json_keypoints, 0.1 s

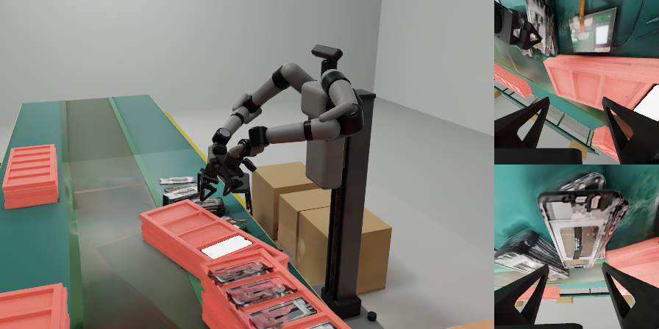R 477 -109 79, 41 -7 -91, 15 99 -1, 88. L 478 147 222, 36 -33 -87, -21 88 -42, 89. Camera 929 1630 860, -33 -88 -34, -94 35 0
{"right": {"points": [427.3, -100.5, 188.0, 468.7, -162.3, 79.4, 484.8, -55.3, 78.6]}, "left": {"points": [434.7, 187.2, 326.6, 466.1, 195.4, 198.9, 489.3, 99.4, 244.9]}}

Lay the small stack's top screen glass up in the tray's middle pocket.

{"right": {"points": [429.2, -100.1, 188.8, 470.5, -162.3, 80.1, 486.8, -54.0, 79.5]}, "left": {"points": [434.6, 187.2, 326.6, 465.7, 195.5, 198.8, 489.1, 99.5, 244.6]}}
